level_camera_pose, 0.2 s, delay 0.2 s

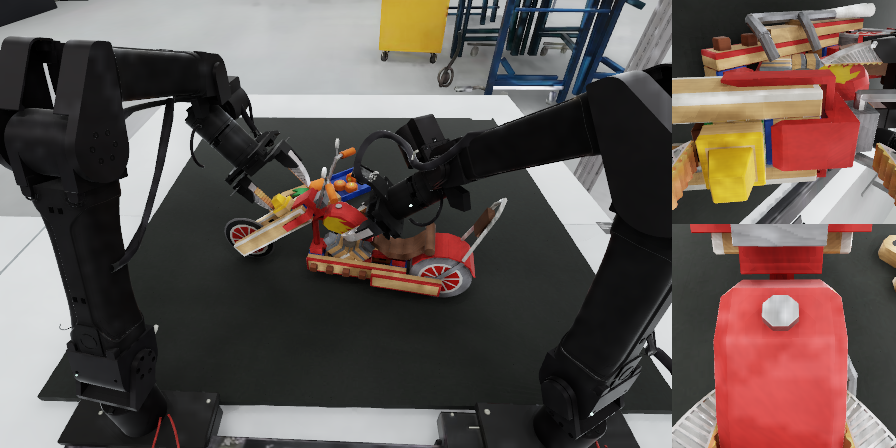R 28 436 497, -74 66 16, 22 0 98, 42. L -96 379 528, 67 73 -15, 71 -69 -17, 90. Camera 566, -1 66 76, 100 1 0
R507609374426566516522500598042 L476595382567573485571431483090

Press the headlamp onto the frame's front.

R507609374426566516522501598000 L477596381567572485571431485090
